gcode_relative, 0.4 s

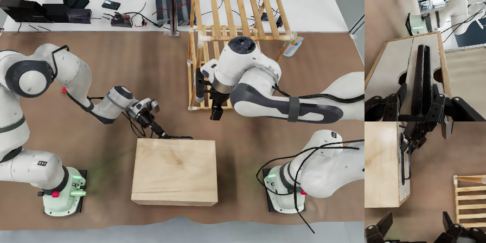R 223 -149 352, 0 10 -99, 100 -4 0, 88. L 168 34 155, -66 -74 -13, -20 0 98, 50. Camera -205 -8 1160, 42 -2 -91, -2 -100 2

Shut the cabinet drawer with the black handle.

T2 G91 G1 X2.4 Y2.2 Z0.7 A0.0 B0.1 C-0.1 S50.5
